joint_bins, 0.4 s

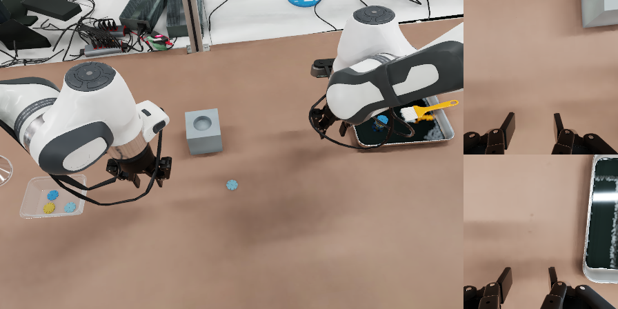R joints 17 22 3 -122 -1 144 21, 536 -331 69, -2 0 -100, 0 -100 0, 50. L joints -21 22 -22 -119 15 140 -47, 438 142 99, 2 0 -100, -10 -100 0, 51. Camera 57 -42 799, 52 -2 -85, -11 -99 -4

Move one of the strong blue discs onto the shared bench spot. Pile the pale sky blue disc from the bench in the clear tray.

100 133 120 136 133 124 89 146 91 178 131 208 137 96 105 147
